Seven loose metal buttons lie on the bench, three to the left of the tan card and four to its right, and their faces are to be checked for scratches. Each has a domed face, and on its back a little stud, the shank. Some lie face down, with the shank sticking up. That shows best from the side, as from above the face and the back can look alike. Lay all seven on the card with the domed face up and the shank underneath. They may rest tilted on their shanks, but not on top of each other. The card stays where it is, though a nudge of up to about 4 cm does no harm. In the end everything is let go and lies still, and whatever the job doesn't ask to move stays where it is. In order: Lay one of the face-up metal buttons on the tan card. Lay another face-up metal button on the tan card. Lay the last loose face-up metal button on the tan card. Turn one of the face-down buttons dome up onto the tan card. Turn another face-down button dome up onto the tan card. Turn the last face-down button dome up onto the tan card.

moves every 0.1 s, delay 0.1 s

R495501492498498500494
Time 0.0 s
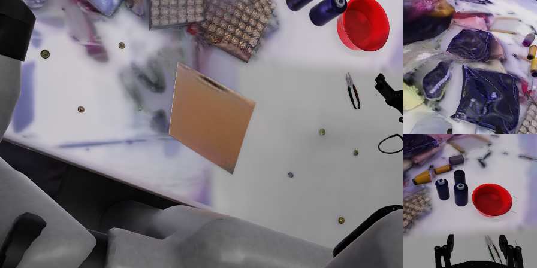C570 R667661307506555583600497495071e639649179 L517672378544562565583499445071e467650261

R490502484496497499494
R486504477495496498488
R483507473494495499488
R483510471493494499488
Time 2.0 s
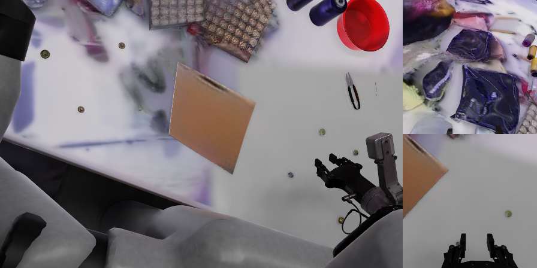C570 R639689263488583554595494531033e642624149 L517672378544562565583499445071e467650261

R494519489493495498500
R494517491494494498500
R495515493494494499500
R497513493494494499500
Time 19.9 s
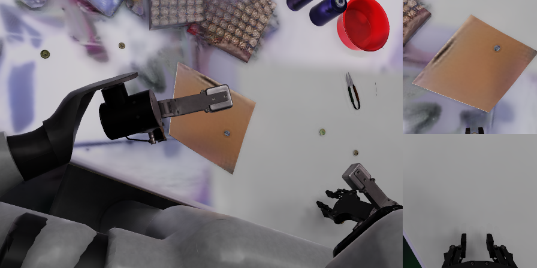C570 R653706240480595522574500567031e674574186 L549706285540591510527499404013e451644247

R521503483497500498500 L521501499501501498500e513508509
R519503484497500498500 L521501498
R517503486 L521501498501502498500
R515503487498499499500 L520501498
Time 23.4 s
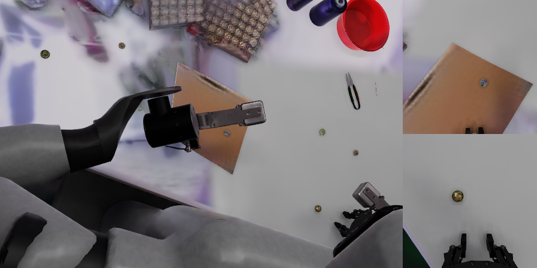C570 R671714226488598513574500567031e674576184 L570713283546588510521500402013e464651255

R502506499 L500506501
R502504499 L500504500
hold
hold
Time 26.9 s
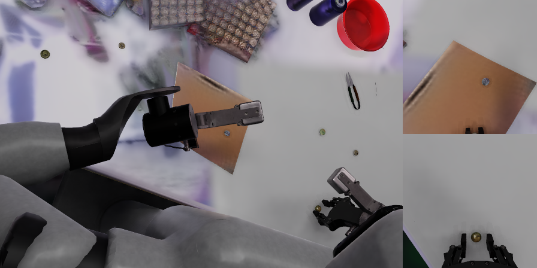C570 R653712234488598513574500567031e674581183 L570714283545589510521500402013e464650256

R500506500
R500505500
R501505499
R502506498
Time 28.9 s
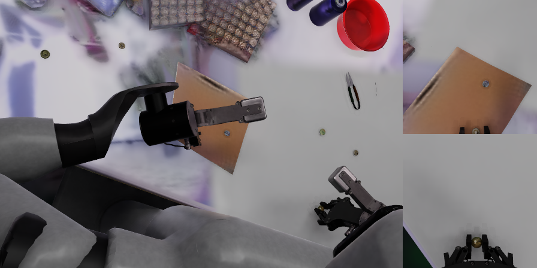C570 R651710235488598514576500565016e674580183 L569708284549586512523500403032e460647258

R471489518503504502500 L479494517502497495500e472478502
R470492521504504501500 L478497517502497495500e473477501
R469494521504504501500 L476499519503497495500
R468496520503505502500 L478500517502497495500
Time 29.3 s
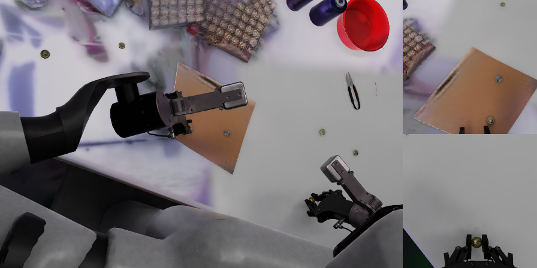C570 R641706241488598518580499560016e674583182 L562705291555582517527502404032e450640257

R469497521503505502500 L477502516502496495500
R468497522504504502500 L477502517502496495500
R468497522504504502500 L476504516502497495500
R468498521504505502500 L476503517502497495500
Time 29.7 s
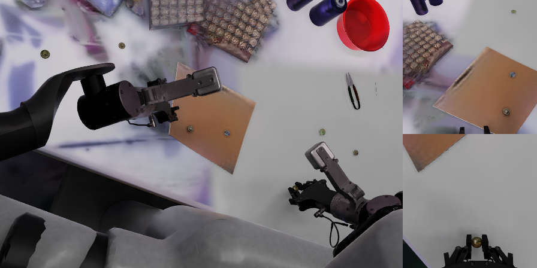C570 R629706248488597522584498554016e673597179 L554704298561576522531502405032e442632255

R468498521504505502500 L476504517502496496500
R467498521504505503500 L477504517502496496500
R467499521504505503500 L477504516502497495500
R468500520503504502500 L476504517502497495500
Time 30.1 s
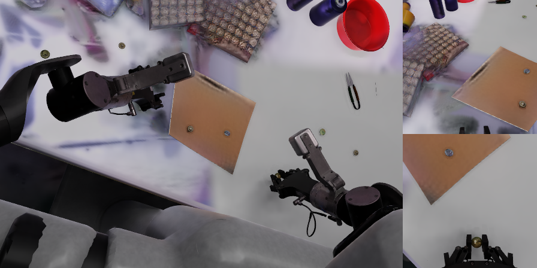C570 R617706256488595527588498548016e669614178 L546705304566570527535503407032e437626254

R469500519503504502500 L476505518502497495500
R471500519504505502500 L477505517502496495500
R474501516503505502500e485528510 L477505517502496495500
R475502514502505502500e488522512 L478504516501497495500
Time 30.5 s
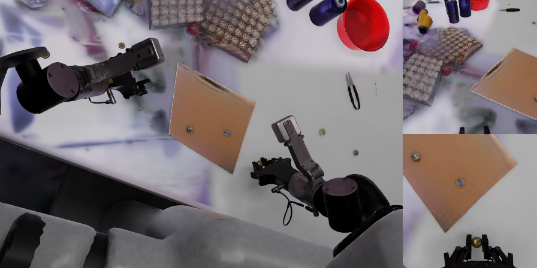C570 R606706262488594532591498542016e661629179 L538706311570563532540503408032e435621253

R480501515503504501500 L479504515502497495500
R481501513504504502500 L481504514502496495500
R484502510503505502500 L484505511502496495500
R486503509502505501500 L485504511502496495500
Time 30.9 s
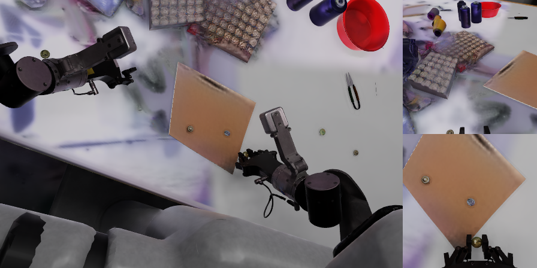C570 R598706268488592537593498536016e656637183 L530707317573557537544502410032e434620252

R486503507502505502500e495508509 L487504509502497495500
R487503506503505502500e500504510 L489504509502497495500
R496501505 L494503505501498497500
R496501505501502500500 L494503504501497496500
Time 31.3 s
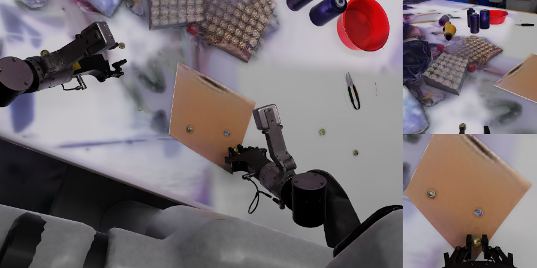C570 R593708270488591541596499529016e653641184 L526708321575551542547502412032e434621251

R495501506502503500500 L494501505501497495500
R494501504502503501500 L494503504501498497500
R495501502502503501500e501500505 L496502504501498496500
R496502503502504501500e501501506 L496502504502497495500
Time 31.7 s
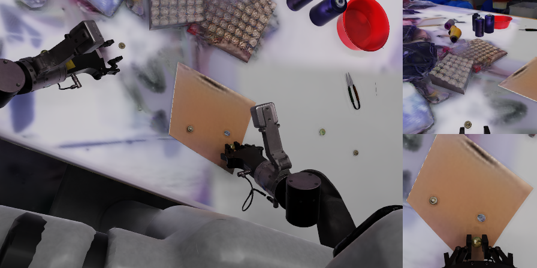C570 R590708272489589543597500525016e651643185 L524708322577546545550501413032e435623250

R498501504 L495502503501498497500
R497501504501502500500 L495502503501498497500
R495501504501502500500 L495502505501498497500
R497501503 L497503503
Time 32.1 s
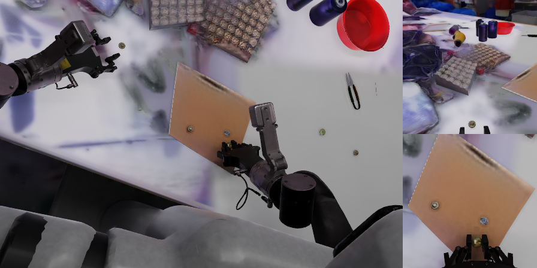C570 R589709273490589545598500522016e650643186 L522709324578541547552500415032e436625249

hold
L500499501
L500498501
L500499501
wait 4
R500501500 L503501502
R500503500 L506502504
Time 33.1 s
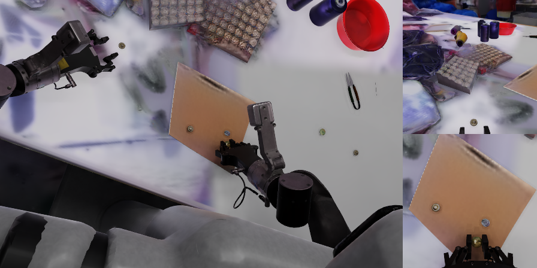C570 R588709273490589545598500521016e649644186 L522709324578541548553499415032e436626248

R500504500 L508503505
R499504500 L509504504
R499504500 L510505505
R499504500 L510505505
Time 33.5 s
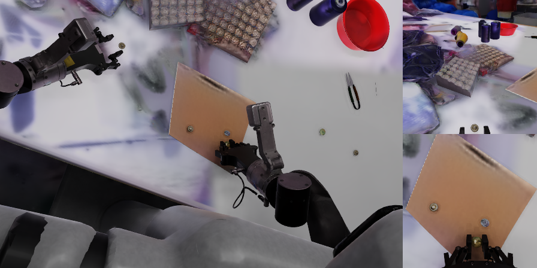C570 R589710273490589545598500521016e649644186 L525710326578540548553499415032e438629249

R499504500 L509505505
R500504500 L507506504
R499503500 L505504502
R500503500 L504504502
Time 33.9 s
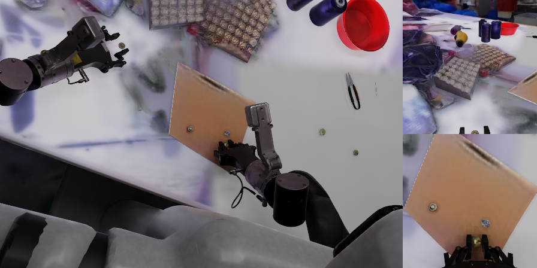C570 R588712273490589545598500521016e649644186 L528712328578540548553499415032e440632249

R500503500 L504505502
R500502501 L504505501
R499503500 L503505501
R499504500 L503506501
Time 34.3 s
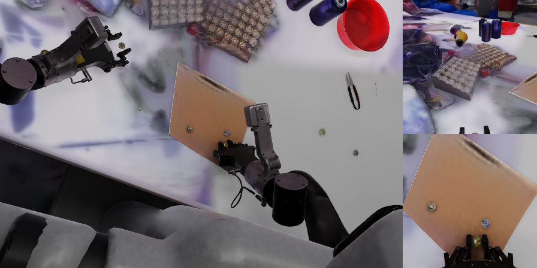C570 R589713273490589545598500521016e649644187 L529714329578540548553499415032e442634250

R499503500 L502504501
L501502500
L500502499
L500502499
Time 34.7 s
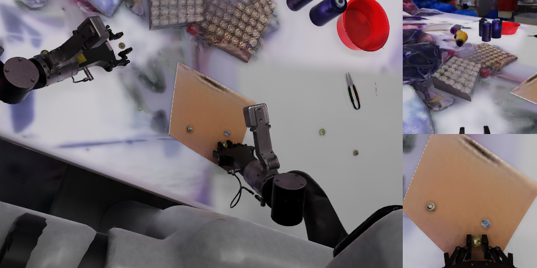C570 R589714273490589545598500521016e649644187 L530714330578540548553499415032e443635250

L500502499
L500502499
L500502499
L500502499
R500500500500500500517 L499502499500500500494
R500499500500500500517 L499501498500500500494
R500499500500500500513 L499501498500500500488
L500502498499500500488
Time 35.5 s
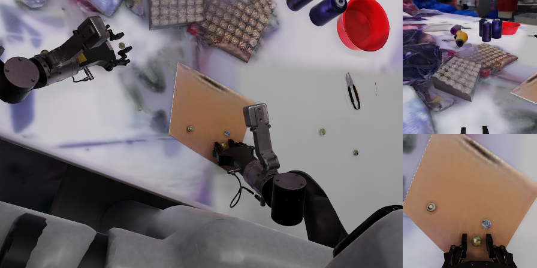C570 R588714273490589545598500521030e649644187 L530714330578540549553500415026e443635250

R500499500 L500502499499500500488
R500498500 L500501499500500500489
R500493500 L500496499500500500491
R500488500 L500491499500500500492
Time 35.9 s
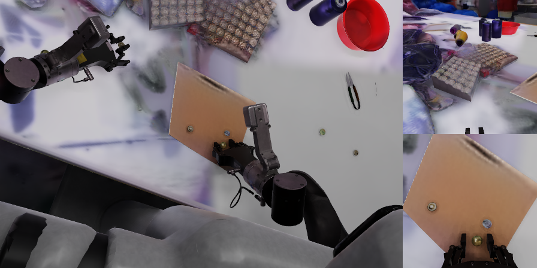C570 R588713273490589545598500521032e649644187 L530715329578540548553499415014e443635250

R501486500502500500500 L500488500504503503495
R503487500503500501500 L500487502509506505495
R509489499503500501500 L502486502512509506504
R514490500504500501500 L504485501513511507500
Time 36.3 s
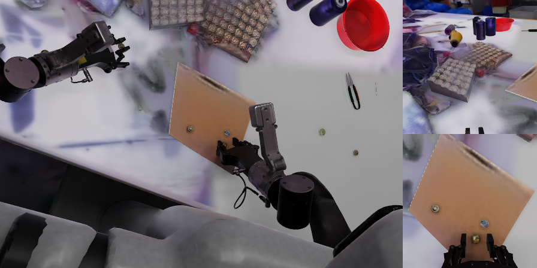C570 R589708274489587548598500521032e651642186 L530712328578542546547508412014e441632251

R518493500504500500500 L506484501514511507500
R519496499504500500500 L508485500515511507500
R519497499504500500500 L510488499515511507500
R520498499504500500500 L511489498514511507500
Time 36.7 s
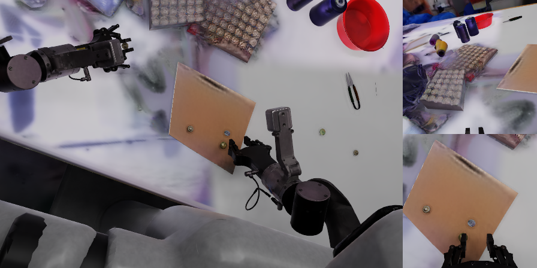C570 R595705274488584553598500521032e657636183 L532709327580543541530530410014e439629253

R520499499503500500500 L511490498514512507500
R520500499503500500500 L511490498514512507500
R520501500504500501500 L512491498514511507500
R520502499504500501500 L512491497514511507500
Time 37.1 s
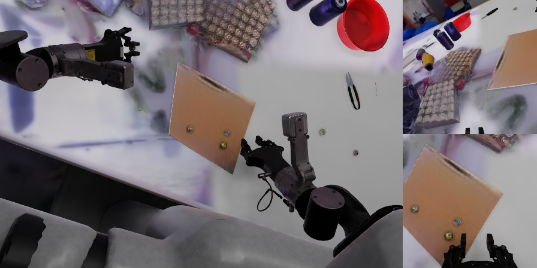C570 R602704275487580558598501521032e662628180 L536707324582545536510550414014e439628255

R521502498503500500500 L512492497514511507500
R521502498503500500500 L512493498514511507500
R521502499504500500500 L512493497514511507500
R521502499504500500500 L512493497514511507500
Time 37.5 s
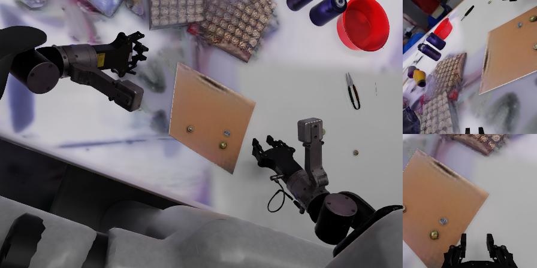C570 R609704275486576563598501521032e666620179 L540706322582549531490565425014e440628257

R520502499503500500500 L513494497514512507500
R521502499503500500500 L513494497514512507500
R520502499504500500500 L513494497514511507500
R521503499504500500500 L514494495514511507500
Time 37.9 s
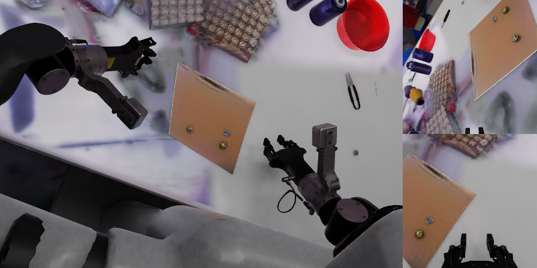C570 R617704276485572568598501521032e669614178 L544706320580553528470576443014e440627258

R520503498503500500500 L514494495514512507500
R521503499503500500500 L514495495513512507500
R520503499503500500500 L514495496513511507500
R520503499503500500500 L514495495513511507500
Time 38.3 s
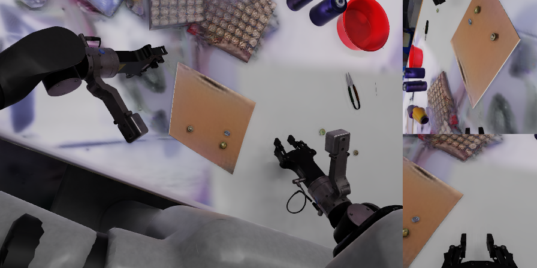C570 R624704276484568572598501521032e670610177 L548706318578557526452581465014e441628260

R520502499504500500500 L514495495514512507500
R520502499504500500500 L514495495514512507500
R520503499503500500500 L514496495513512507500
R520503499503500500500 L514496495513512507500
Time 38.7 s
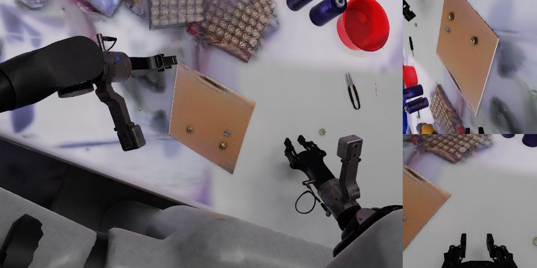C570 R631704277483563576598500521032e671607177 L552706316575562525439578489014e442628262

R521503499504501500500 L514496495513512507500e505506502
R520504499504501501500 L514496494513512507500e506506502
R520504499503500501500 L514496494513511506500
R520503500503500500500 L513497494513511507500
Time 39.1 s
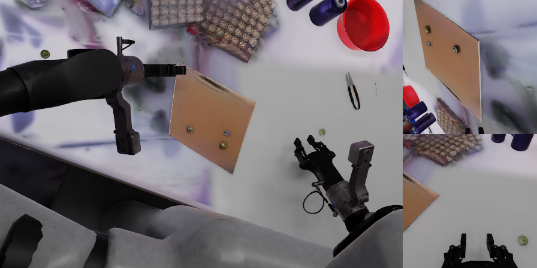C570 R639705277483558579598500521032e671606177 L556706314571566525430570515014e445630264

R520502500504500500500 L514497494513512507500
R520503500504500501500 L514497494513512507500
R520504499504500501500 L513498494513512508500
R519504500504501500500 L514498493513512508500
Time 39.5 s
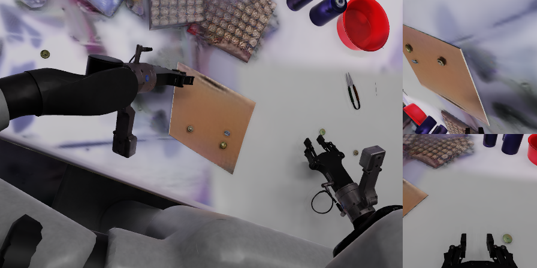C570 R646706277482553583598500521032e671607177 L560707312567569527427556539014e447632266

R518504500503501500500e495509495 L514498494513512507500
R516503500503500501500 L514498493513512507500
R516504499504500501500 L513499494513512508500
R515504499504501501500 L513499493513512508500
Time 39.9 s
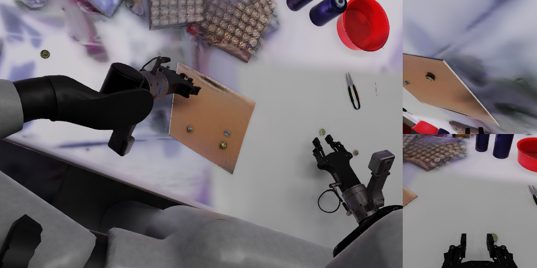C570 R653706278481548586598500521032e669610175 L564708309564571529430538560014e450634268

R509503500 L509498496508507504500
R508502500502500500500 L508498496507507504500
R507501501503500501500 L508499498510509506500
R507501501 L508499497508507504500
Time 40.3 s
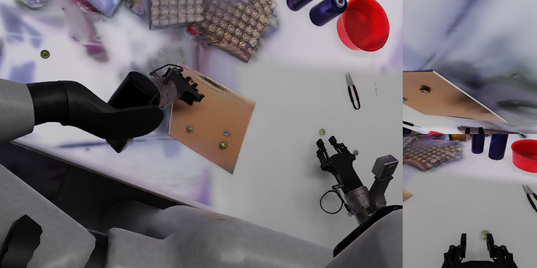C570 R657707277481545587598500521032e668612175 L567708308561573532435522573014e453635270

R506501501503500501500 L507499497508507504500
R507501501504500500500 L507500497510509507500
R507502500 L507499497508507505500
R505502500502500500500 L507498497506506503500
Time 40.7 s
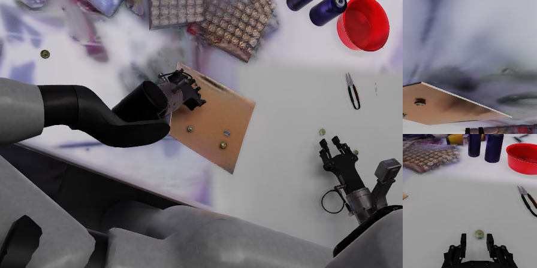C570 R659708277481541589598500521032e667615175 L569709307559573535442508581014e456636272

R506501501502500501500 L506500498506506504500
R505501501 L504499499504504502500
R503500501 L502499500
hold
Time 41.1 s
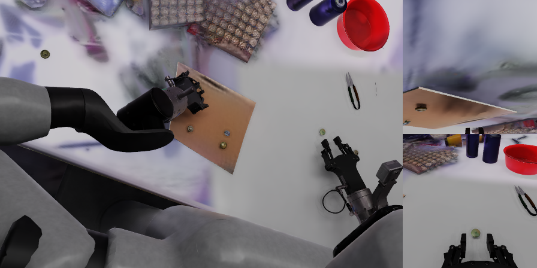C570 R661708278481539590598500521032e666617175 L571709305559573536447501585014e457636273

hold
L500499501
L500499501
L500499502
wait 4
R499502504 L500501500
R498503507 L500503500
R497505510 L500504499
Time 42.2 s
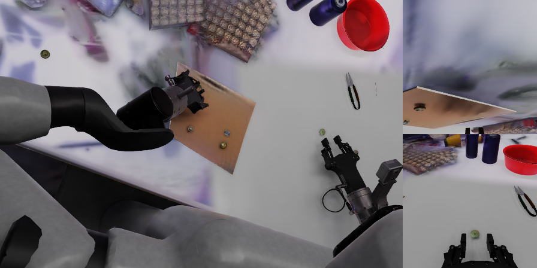C570 R661709279481539590598500520032e666618175 L571709306558573536447500585014e457636273

R497506511 L500505499
R498504507 L501504498
R498504505 L501505497
R498506505 L502505497
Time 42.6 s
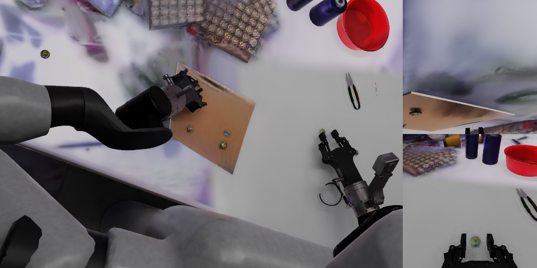C570 R660710282481539590598500520032e665621176 L571710307558573537447500585014e458637273

R498505504 L501505496
R499505504 L501504497
R499506504 L501505497
R498505503 L502504497
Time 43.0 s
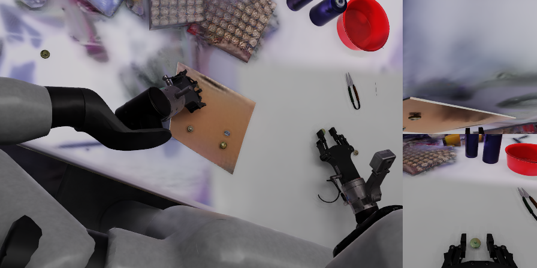C570 R660712284481539590598500520032e664623177 L571712307558573537447500585014e458637273

R498505502 L502505496
R499506502 L501506496
R499504502 L501505497
R499503500 L501502497
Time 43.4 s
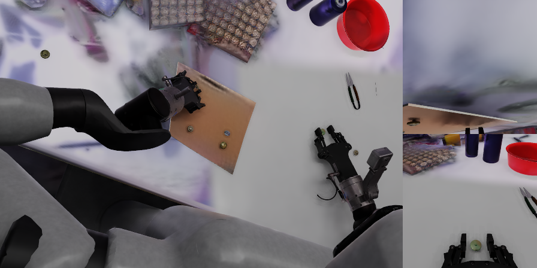C570 R660713286481538590598500520032e663625178 L571713307558573537447500585014e458637273

R499503498 L502501497
R499503498 L502501497
R499503498 L501501497
R499503498 L501501497
R499502498 L501500498
R499502498
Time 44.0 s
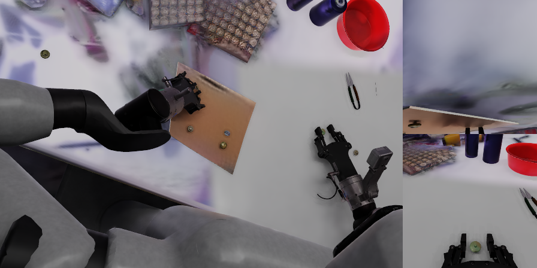C570 R660713286481538590598500520032e663626178 L571714306558573536447500585014e458638273

R499502498
R499502499
R499502498500500500494 L500500499500500500519
R499502498500500500494 L500500499500500500519
R499502498499500500488 L500500500500500500514
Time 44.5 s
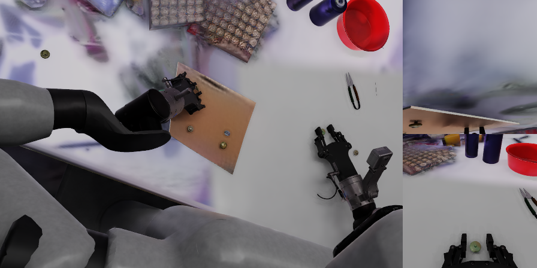C570 R660713286481538591598500520029e663626178 L571714306559573536447500585023e459638273

R499502497499499500488
R499502497499499500488 L500499500
R500501498500500500490 L500498500
R501496499500500500491 L500493500
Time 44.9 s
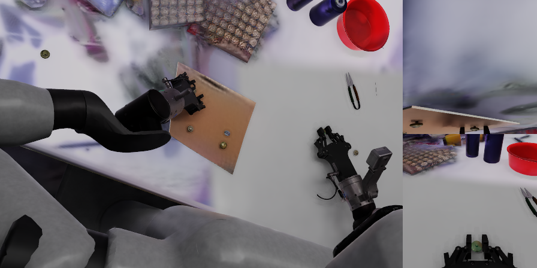C570 R659714286481538590598500521016e663625178 L571714306559573536447500585031e458638273

R501491499500500500492 L499488501
R501487500501497495495 L499484502496496498500
R500484503504494491504 L498482504493493496500
R498482504506491488500 L495480503490491494500
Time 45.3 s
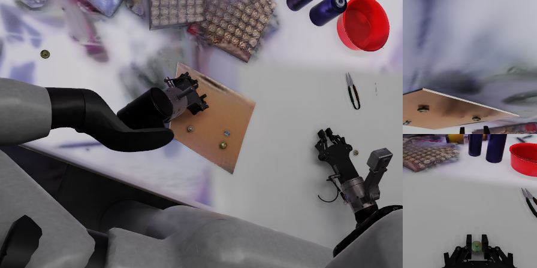C570 R659712284480540589597496524015e664623177 L572709305559573535445505583031e457637273

R496482504506489486500 L491479502488490493500
R494482506506489485500 L486480504488489492500
R492482507506489486500 L482482505488488492500
R488484507506489486500 L478487504488488492500
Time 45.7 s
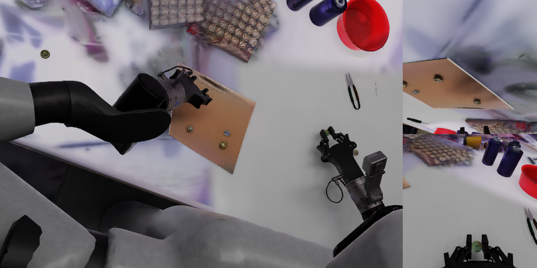C570 R656707284474539588589475538015e666619178 L568701306562572531435525572031e452633270

R488486507506489486500 L477489504488489492500
R487488507506488486500 L475493504488489493500
R487489508506488485500 L475495504488489493500
R487490508507489486500 L474497503488489492500
